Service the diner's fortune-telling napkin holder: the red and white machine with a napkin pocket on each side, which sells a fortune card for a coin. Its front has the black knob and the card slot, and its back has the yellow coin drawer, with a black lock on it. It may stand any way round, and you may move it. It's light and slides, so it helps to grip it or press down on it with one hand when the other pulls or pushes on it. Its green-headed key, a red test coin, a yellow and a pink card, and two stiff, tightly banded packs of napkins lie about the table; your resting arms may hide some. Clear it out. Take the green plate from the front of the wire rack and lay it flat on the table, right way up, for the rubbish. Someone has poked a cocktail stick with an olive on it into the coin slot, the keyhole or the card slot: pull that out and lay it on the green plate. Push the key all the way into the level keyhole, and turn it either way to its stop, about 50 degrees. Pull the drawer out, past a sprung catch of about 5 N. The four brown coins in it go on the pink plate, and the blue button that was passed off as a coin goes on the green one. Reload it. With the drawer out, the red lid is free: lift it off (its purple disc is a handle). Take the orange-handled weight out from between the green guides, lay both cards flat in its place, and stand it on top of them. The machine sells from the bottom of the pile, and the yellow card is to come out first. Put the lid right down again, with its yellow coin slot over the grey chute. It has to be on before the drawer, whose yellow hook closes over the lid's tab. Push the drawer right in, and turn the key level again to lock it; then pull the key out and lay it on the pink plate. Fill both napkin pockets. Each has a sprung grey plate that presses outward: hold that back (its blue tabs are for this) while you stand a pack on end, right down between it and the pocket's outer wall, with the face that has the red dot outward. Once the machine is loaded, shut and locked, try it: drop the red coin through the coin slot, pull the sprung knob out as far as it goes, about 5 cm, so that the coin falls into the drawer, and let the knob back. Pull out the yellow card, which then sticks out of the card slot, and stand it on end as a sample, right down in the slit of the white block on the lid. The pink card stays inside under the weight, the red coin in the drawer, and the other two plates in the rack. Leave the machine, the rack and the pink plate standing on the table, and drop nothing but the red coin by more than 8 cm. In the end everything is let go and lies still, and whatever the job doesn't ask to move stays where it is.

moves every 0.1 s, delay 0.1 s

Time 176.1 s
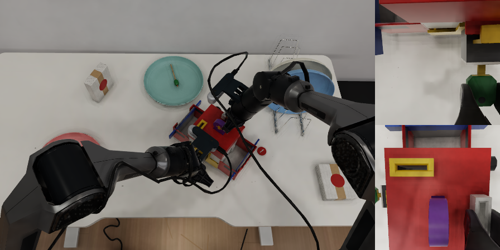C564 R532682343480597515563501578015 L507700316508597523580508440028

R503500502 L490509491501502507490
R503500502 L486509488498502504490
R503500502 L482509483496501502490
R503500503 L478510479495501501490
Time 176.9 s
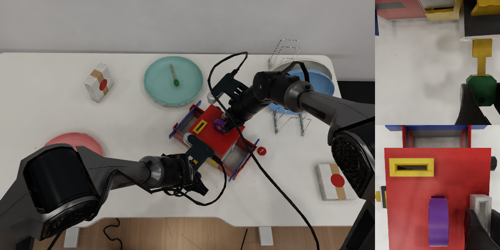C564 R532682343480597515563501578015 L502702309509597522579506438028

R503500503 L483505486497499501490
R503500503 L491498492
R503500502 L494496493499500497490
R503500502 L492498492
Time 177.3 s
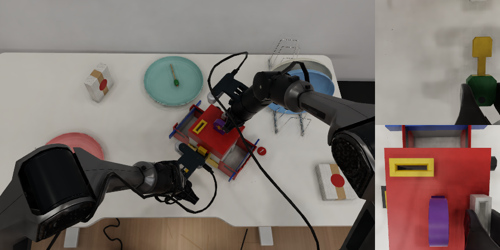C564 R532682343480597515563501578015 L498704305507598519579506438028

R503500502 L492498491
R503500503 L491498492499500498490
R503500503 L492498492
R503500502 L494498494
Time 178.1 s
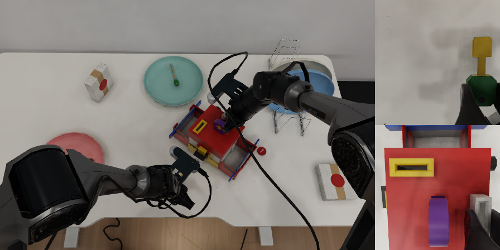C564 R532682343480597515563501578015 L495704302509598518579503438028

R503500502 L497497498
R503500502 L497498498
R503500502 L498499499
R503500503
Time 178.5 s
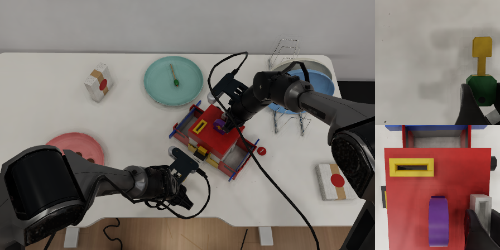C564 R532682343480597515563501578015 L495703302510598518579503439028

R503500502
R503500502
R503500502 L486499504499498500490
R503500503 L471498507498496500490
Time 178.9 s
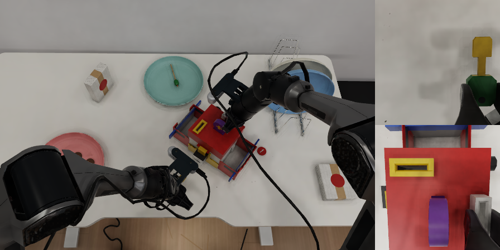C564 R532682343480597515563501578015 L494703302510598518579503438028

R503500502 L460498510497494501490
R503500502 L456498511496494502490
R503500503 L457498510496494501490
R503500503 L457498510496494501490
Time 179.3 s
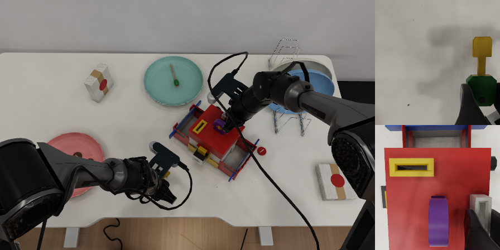C564 R532682343480597515563501578015 L480702305508599515583502444028

R503500502 L458498510496494501490
R503500502 L457497510497494501490
R503500502 L458497509497494501490
R503500502 L457497509496494501490
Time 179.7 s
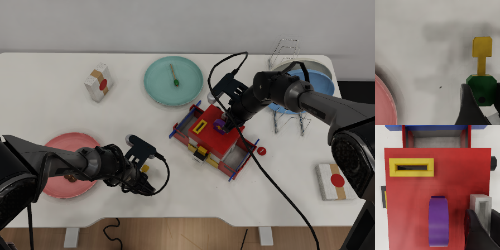C564 R532682343480597515563501578015 L466701308506599512586501449028

R503500503 L457498509496494501490
R503500502 L456498508495494502490
R503500502 L455498506495494502490
R503500503 L455498505494495502490
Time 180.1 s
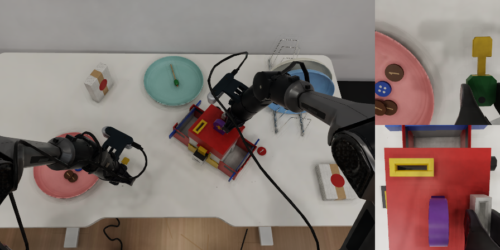C564 R532682343480597515563501578015 L454699312505599511589500455028

R503500502 L455498504494495502490
R503500502 L456498504494495502490
R503500502 L456497505495494502490
R503500502 L457496507495494501490
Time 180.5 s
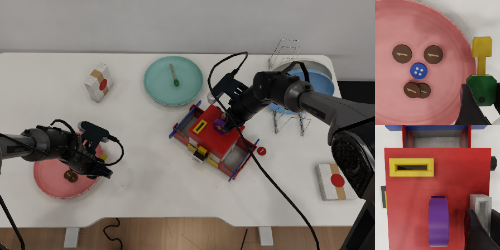C564 R532682343480597515563501578015 L439699314502600506592500461028

R503500502 L458495510496494501490
R503500502 L458494511496494500490
R503500502 L458495510495494500490
R503500502 L458497509495495500490
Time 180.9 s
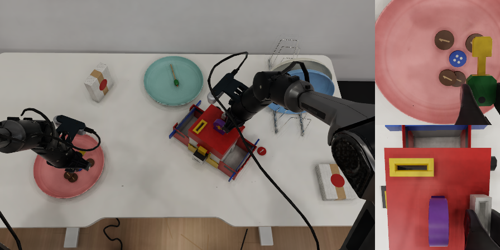C564 R532682343480597515563501578015 L423697318500600503595501468028

R503500502 L458499508494495501490
R503500503 L463500506495495500490
R503500502 L473511503495497500490
R503500502 L482519501496499500490
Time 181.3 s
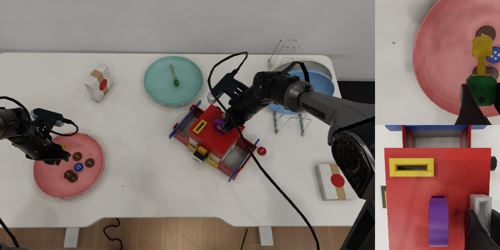C564 R532682343480597515563501578015 L412697320500600500597500474028

R503500502 L490518500497500500490
R503500502 L494517502
R503500503 L496516504
R503500502 L497516504
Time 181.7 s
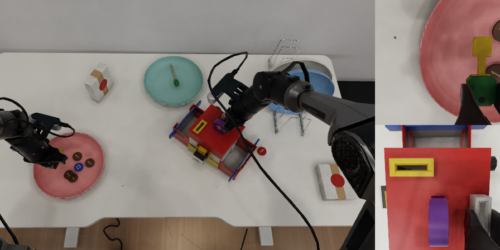C564 R532682343480597515563501578015 L409703319500600496597499475028

R503500502 L497514503
R503500503 L497511502
R503500502 L497510502
R503500502 L498511501
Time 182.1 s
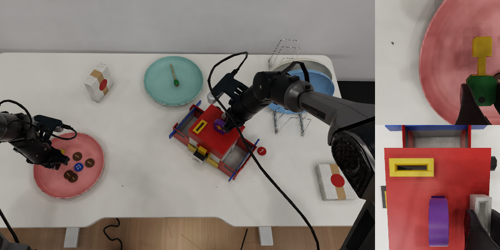C564 R532682343480597515563501578015 L409706320500600497597499475028

R503500502 L498511501
R503500502 L498511501
R503500502 L498508501
R503500503 L498505500
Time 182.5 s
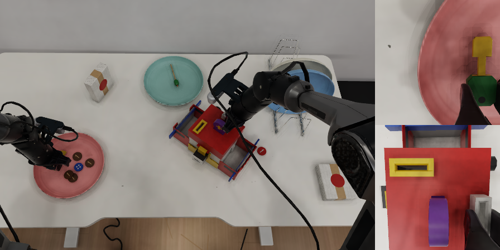C564 R532682343480597515563501578015 L409709320500600497597499475028

R503500502 L498503500
R503500502 L498503500
R503500502 L498503500
R503500502 L498502500
R503500502 L498502500
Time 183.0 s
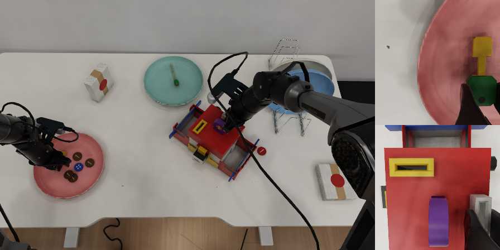C564 R532682343480597515563501578015 L409709320500600496597499475028

R503500502 L498501501
R503500502
R503500502
R503500502
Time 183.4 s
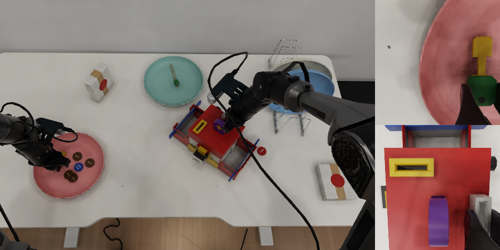C564 R532682343480597515563501578015 L408710320500600496597499474028

R503500502
R503500502
R503500502
R497499496500507500490 L501500500500500500514
R490499490500514501490 L500500500500500500514
R485499486499521501490 L500500500500500500511
R480499481498525502490
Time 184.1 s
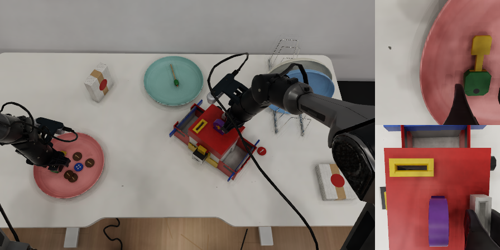C564 R532682343483597518568499573015 L408710320500600496597499474040

R478499480498525503490 L501485500
R477499480499524503490 L502470500
R479499483499519503490 L502467500
R479499483499520503490 L507468499498503500500
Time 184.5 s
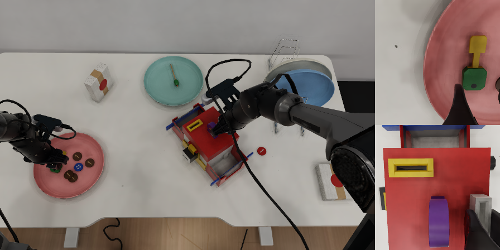C564 R529682338488597521584498555015 L408705321500600498597500474040

R479499482499521503490 L513470499496506501500
R482499485498517503490 L523480500494510502500
R487499489498510503490 L527490501494512503500
R490499492499505502490 L526497500494511503500
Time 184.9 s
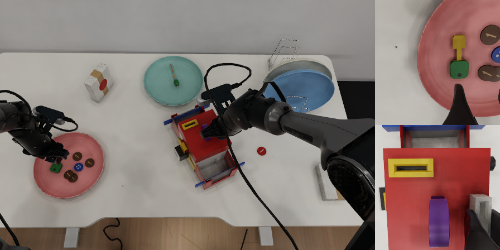C564 R525683336492597524592498539015 L413697322498600494594500467040

R491499493499504502490 L522500499495509503500
R491499493498504502490 L519502498495507502500
R492499493498503502490 L515502498495506502500
R492499494498503502490 L512502498496505502500
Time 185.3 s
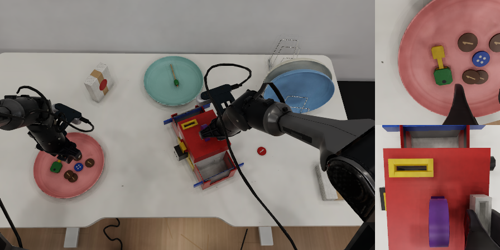C564 R525683335492597524592498538015 L420697323495599490590500456040

R492499494498502502490 L511502498496504502500
R493499494499502502490 L510502498497504502500
R493499494499502502490 L510501498497504501500
R493499494498502502490 L510501498497504501500
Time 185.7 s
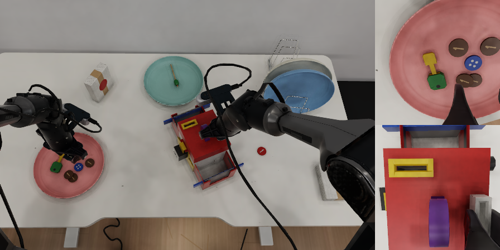C564 R525683335492597524593498538015 L423698323493599488588500452040

R493499494498502502490 L507501497497503501500
R493499494 L504500497497502501500
R493499494 L502500497
R493499495 L501500497
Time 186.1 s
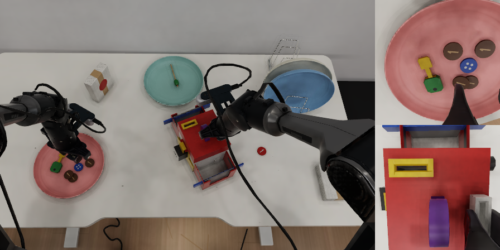C564 R525683335492597524593498538015 L425698323492599487587500450040

R493499495 L502500497
R493499495 L502499497
R493499495 L501499497
R493499495
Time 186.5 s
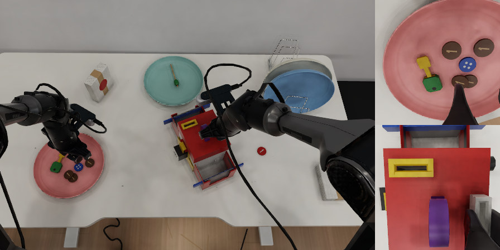C564 R525683335492597524593498538015 L425698323492599486586500449040

R493499495
R493499495
R493499495
R493499495 L499515497
R493499495 L497529495
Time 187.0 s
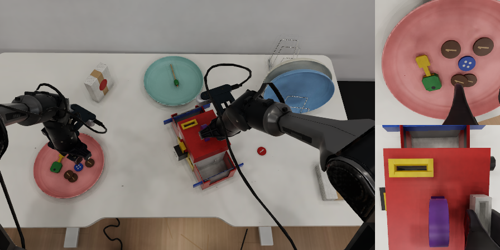C564 R525683335492597524593498537015 L425698322492598484586499450040

R493499495 L497533494
R493499495 L497534495
R493499495 L496533495
R493499495 L496528496
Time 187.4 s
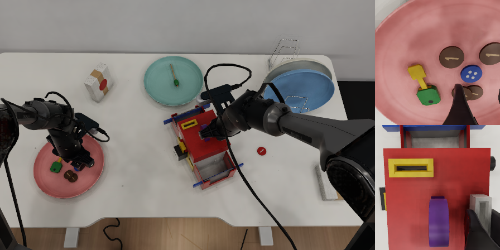C564 R525683335492597524593498537015 L425709320491598484586499449040

R493499495 L496522496
R493499495 L497513498
R494499495 L497507498
R493499495 L497505497
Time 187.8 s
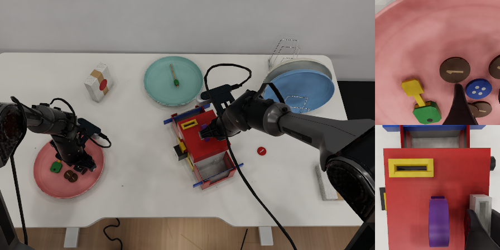C564 R525683335492597524593498537015 L425713320491598485586500449040

R494499495 L497505497
R494499495 L497505497500498500479
R494499495 L497505497500498500479
R493499495 L497505497500499500489
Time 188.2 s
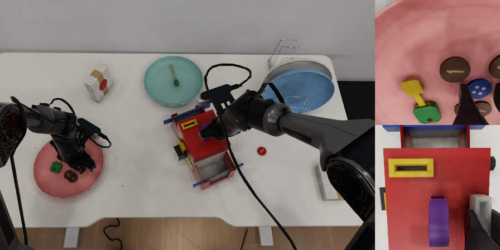C564 R525683335492597524593498537015 L425713320491598485586500449027

R494499495 L498504497500499500495
R494499495 L498504497500499500495
R493499495 L497504498500499500495
R493499495 L498492498500500500505
R494499495 L499479497
R494499495 L499468497
R494499495 L499461499
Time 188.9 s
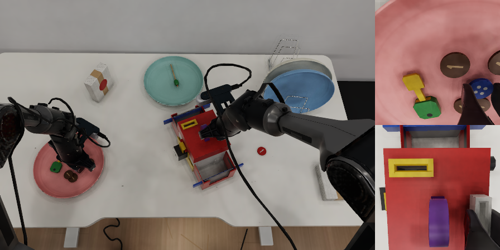C564 R525683335492597524593498537015 L424709320491599486586501450025

R493499495 L500472497
R494499495 L501484497
R494499495 L501492498
R494499495 L502494499
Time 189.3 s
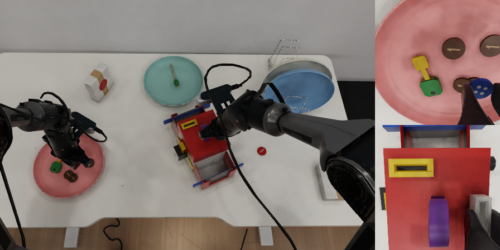C564 R525683335492597524593498537015 L424704320490598485586501449025

R493499495 L502495499
R493499495 L502495499
R494499495 L501496499
R494499495 L501497500
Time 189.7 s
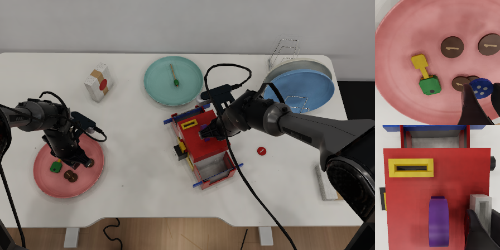C564 R525683335492597524593498537015 L424703320491598485586501449025

R493499495 L500499500
R494499495
R494499495
R494499495
R493499495 L511499512503499498500
R493499495 L521498522505499497500
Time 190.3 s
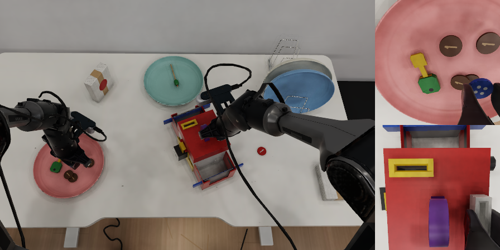C564 R525683335492597524593498537015 L424702320492599485587500450025

R494499495 L529498531507499497500
R494499495 L525500524505500498500
R494499495 L525501524505499497500
R494499495 L528501526505498497500
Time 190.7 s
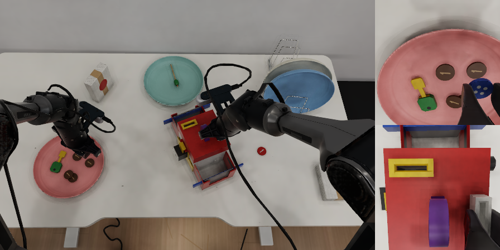C564 R525683335492597524593498537015 L432701329495600492586501450025

R494499495 L532500531506498496500
R494499495 L526500524505498497500
R494499495 L526500523504498497500
R494499495 L528500526505498497500
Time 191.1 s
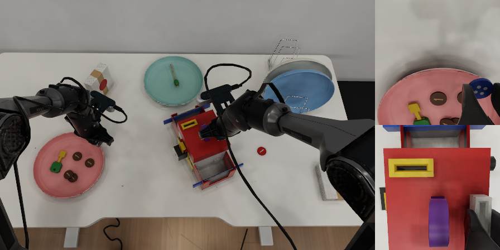C564 R525683335492597524593498537015 L439701337498600498587501451025

R494499495 L533500531506498497500
R494499495 L526500523505499498500
R494499495 L526500523505499497500
R494499495 L528500526505498497500
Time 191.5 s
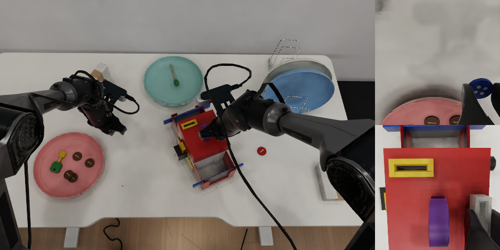C564 R525683335492597524593498537015 L448700346501600505588501452025

R494499495 L533500531506498496500
R494499495 L526500523504498497500
R494499495 L526500523504499497500
R494499495 L529500525505498497500
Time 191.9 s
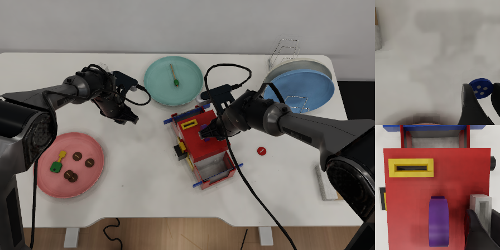C564 R525683335492597524593498537015 L456699354504599510588501453025

R494499495 L533499530506498496500
R494499495 L527499523505498497500
R494499495 L527499523505499497500
R494499495 L529499526505498497500
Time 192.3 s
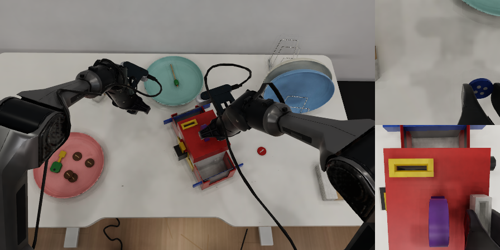C564 R525683335492597524593498537015 L464699363507598516589501454025

R494499495 L533499530506498496500
R494499495 L527499522505499497500
R494499495 L527499523505499497500
R494499495 L529499526506499497500
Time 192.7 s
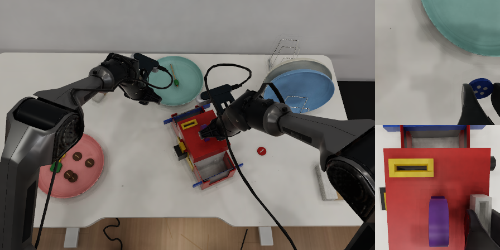C564 R525683335492597524593499537015 L472699371510597521590500456025

R494499495 L533498530507498497500
R494499495 L526498522505499498500
R494499495 L525503522505499498500
R494499495 L524507522505499498500
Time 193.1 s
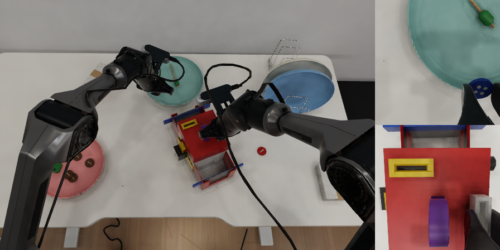C564 R525683335492597524593499537015 L481698380513595527590499457025

R494499495 L522508520505499498500
R494499495 L514513512503500499500
R494499495 L508516506
R494499495 L504517504
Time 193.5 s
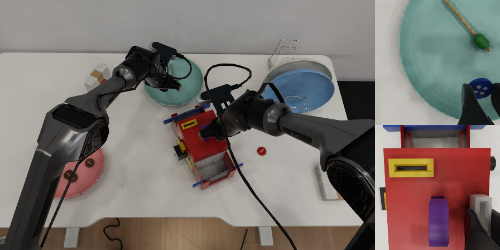C564 R525683335492597524593499537015 L486702385515594530591499458025

R494499495 L503515504
R494499495 L503511506503500500500
R494499495 L504505507504500500500
R494499495 L504504507504500499500
